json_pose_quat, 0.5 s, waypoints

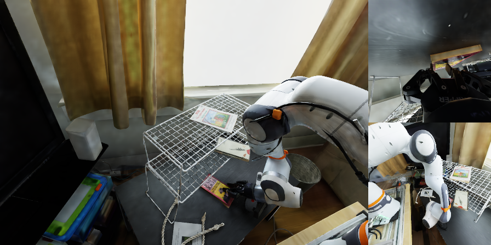R 442 -1 24, 68 43 -59, -41 89 17, 45. Camera 47 461 868, 72 -32 -62, -36 -93 7
{"arm": {"position": [0.442, -0.001, 0.024], "rotation": [0.419, -0.155, 0.879, 0.169], "gripper": 0.045}}

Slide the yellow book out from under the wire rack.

{"arm": {"position": [0.416, 0.010, 0.035], "rotation": [0.407, -0.177, 0.877, 0.185]}}
